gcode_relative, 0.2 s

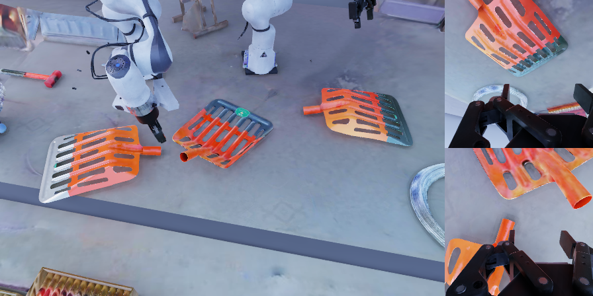R 618 -178 192, -16 16 -97, 92 39 -9, 66. L 278 636 391, 35 29 -89, -62 78 1, 88. Camera 1358 -15 1011, -63 5 -78, 8 100 0

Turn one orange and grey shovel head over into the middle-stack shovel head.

T1 G91 G1 X-14.7 Y-13.5 Z-18.2 A-2.0 B-2.1 C-4.7 S66.2
